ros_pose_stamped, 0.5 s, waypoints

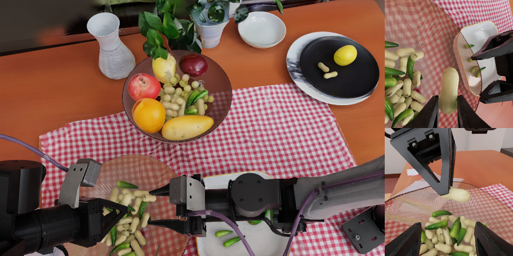R 229 43 153, 44 89 -15, 89 -45 -2, 48. L 254 107 162, -1 -70 -71, -51 -61 61, 16. Camera 117 25 698, 38 -19 -91, -45 -89 0
right_pose: {position: {x: 0.2288, y: 0.0427, z: 0.1529}, orientation: {x: -0.648, y: -0.395, z: -0.550, w: 0.348}}
right_gripper: {position: 0.0480}
left_pose: {position: {x: 0.2543, y: 0.1074, z: 0.1624}, orientation: {x: 0.892, y: -0.246, z: 0.096, w: 0.366}}
left_gripper: {position: 0.0165}

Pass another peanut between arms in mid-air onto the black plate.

right_pose: {position: {x: 0.2300, y: 0.0476, z: 0.1586}, orientation: {x: -0.640, y: -0.388, z: -0.563, w: 0.349}}
right_gripper: {position: 0.0473}
left_pose: {position: {x: 0.2394, y: 0.1093, z: 0.1720}, orientation: {x: 0.889, y: -0.135, z: 0.050, w: 0.435}}
left_gripper: {position: 0.0111}
